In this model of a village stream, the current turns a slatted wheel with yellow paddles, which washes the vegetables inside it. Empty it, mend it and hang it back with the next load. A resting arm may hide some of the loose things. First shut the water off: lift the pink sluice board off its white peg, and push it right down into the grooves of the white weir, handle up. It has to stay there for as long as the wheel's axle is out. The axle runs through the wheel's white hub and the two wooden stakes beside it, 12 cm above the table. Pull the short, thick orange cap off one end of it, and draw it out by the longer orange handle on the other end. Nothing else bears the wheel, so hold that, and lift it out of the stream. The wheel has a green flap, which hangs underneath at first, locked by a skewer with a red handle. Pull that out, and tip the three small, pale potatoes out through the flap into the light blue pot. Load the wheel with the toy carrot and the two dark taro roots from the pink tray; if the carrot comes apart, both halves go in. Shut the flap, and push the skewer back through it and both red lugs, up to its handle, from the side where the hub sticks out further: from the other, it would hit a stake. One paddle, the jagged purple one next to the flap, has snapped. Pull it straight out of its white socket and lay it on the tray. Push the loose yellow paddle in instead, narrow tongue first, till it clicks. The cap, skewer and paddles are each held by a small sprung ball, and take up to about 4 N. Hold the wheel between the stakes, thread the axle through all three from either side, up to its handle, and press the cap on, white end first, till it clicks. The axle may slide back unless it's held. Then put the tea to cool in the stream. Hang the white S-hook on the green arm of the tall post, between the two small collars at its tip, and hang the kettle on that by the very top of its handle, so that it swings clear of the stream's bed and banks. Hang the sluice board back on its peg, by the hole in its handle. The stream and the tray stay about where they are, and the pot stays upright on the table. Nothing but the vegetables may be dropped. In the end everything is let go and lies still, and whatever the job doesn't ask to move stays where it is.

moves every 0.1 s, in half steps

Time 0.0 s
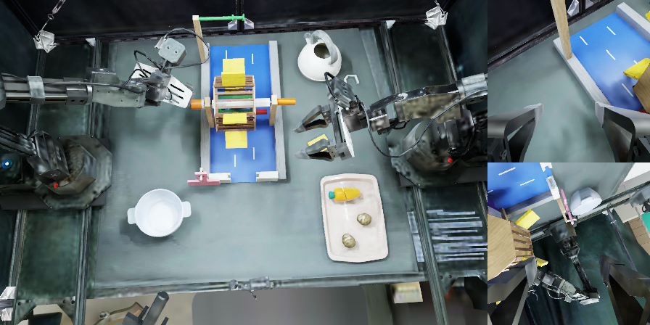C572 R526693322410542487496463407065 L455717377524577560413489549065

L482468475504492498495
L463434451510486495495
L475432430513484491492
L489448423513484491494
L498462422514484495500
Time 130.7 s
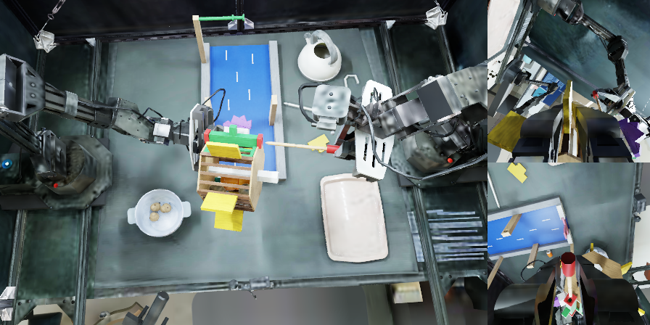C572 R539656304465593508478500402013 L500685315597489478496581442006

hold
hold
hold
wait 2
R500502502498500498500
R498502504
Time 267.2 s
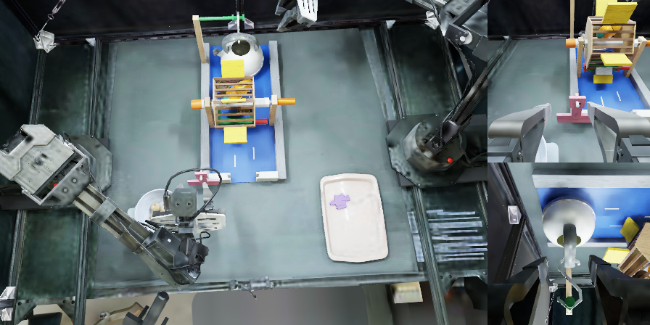C572 R520698406444583498503500400042 L468706305497545589400499497045

R498492496
R498496498
hold
hold
hold
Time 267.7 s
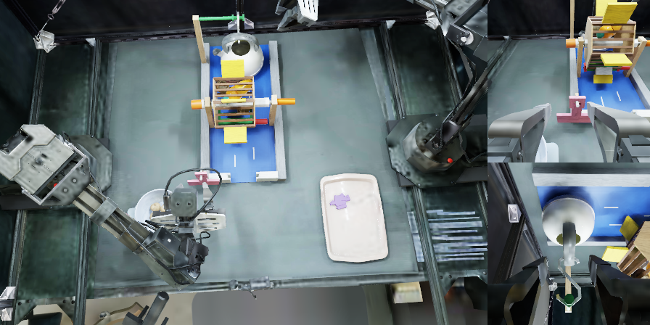C572 R520698406444583498503500400042 L468706305497545589400499497045

hold
hold
hold
hold
hold
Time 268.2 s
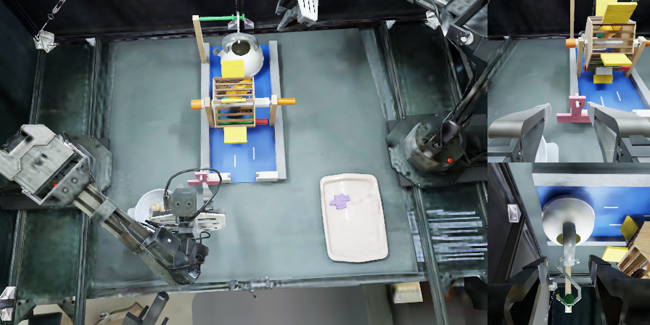C572 R520698406444583498503500400042 L468706305497545589400499497045

hold
hold
hold
hold
hold
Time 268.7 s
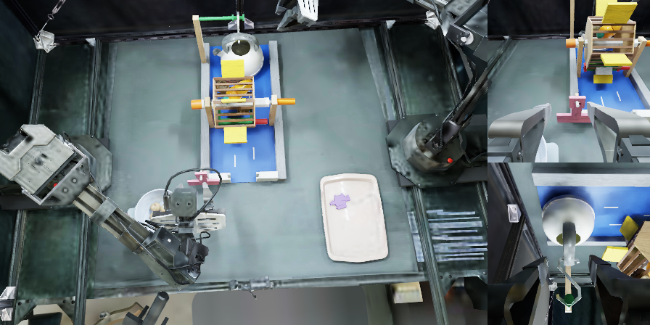C572 R520698406444583498503500400042 L468706305497545589400499497045

done
